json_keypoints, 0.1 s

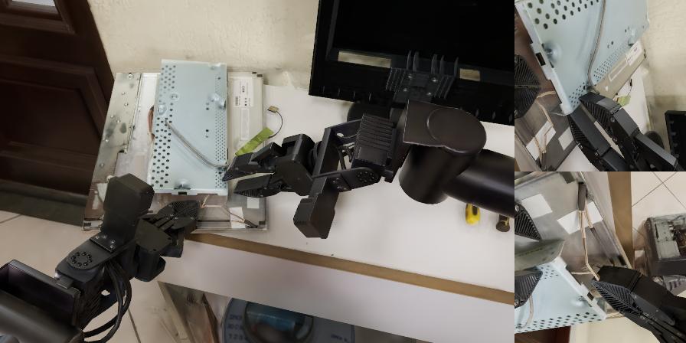R 487 198 38, 32 74 -60, 29 52 80, 29. L 439 277 38, 67 -52 -53, -64 -77 -4, 0. Camera 39 227 707, 56 -8 -82, -15 -99 0
{"right": {"points": [448.0, 109.5, 109.8, 479.4, 185.0, 18.7, 493.7, 210.6, 58.1]}, "left": {"points": [358.7, 339.5, 101.6, 432.2, 268.7, 37.7, 445.3, 284.4, 38.6]}}

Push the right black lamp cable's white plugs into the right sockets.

{"right": {"points": [447.4, 108.9, 105.7, 478.4, 183.1, 13.5, 492.9, 208.9, 51.7]}, "left": {"points": [356.7, 329.6, 122.0, 429.9, 262.8, 53.7, 443.1, 277.7, 56.1]}}
